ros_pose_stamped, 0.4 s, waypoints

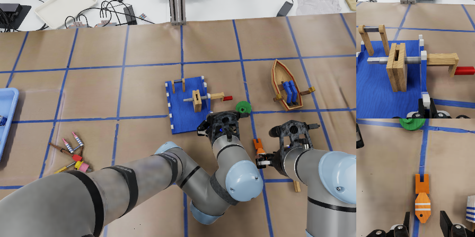R 378 -261 59, 34 3 -94, 11 -99 1, 42. L 521 -104 46, 78 9 -61, 12 -99 0, 10. Camera 226 -16 698, 41 4 -91, -2 -100 -5
right_pose: {position: {x: 0.3779, y: -0.2608, z: 0.0592}, orientation: {x: -0.983, y: -0.056, z: -0.175, w: 0.007}}
right_gripper: {position: 0.0421}
left_pose: {position: {x: 0.5207, y: -0.1045, z: 0.0456}, orientation: {x: -0.897, y: -0.052, z: -0.439, w: 0.027}}
left_gripper: {position: 0.0095}

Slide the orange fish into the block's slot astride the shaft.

right_pose: {position: {x: 0.3913, y: -0.2592, z: 0.0204}, orientation: {x: -0.983, y: -0.055, z: -0.174, w: 0.007}}
right_gripper: {position: 0.0423}
left_gripper: {position: 0.0001}
